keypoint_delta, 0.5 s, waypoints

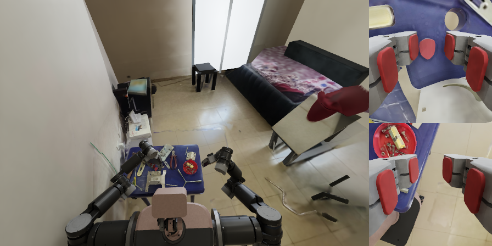R 143 1072 543, -14 94 31, 92 1 38, 43. L -271 1214 577, 3 100 8, 95 -1 -30, 46. Camera 1225, -2 74 67, 100 3 0

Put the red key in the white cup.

R500500500496500498505500502 L500502500504500499495500502
